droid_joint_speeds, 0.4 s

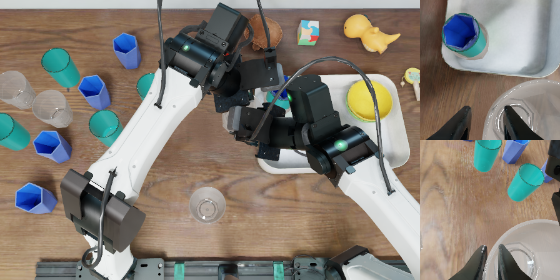R joints 27 76 60 -30 -33 -48, 281 -8 241, 28 74 -61, 96 -15 25, 11. L joints -32 110 112 -67 21 49, 355 -32 255, 16 -50 -85, -99 -13 -11, 26. Camera 35 51 906, 32 -1 -95, -1 -100 1

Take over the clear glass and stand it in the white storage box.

[-0.10, 0.03, 0.05, -0.09, -0.04, -0.06, 1.00, 0.18, -0.01, 0.22, -0.29, 0.03, 0.08, 0.71]
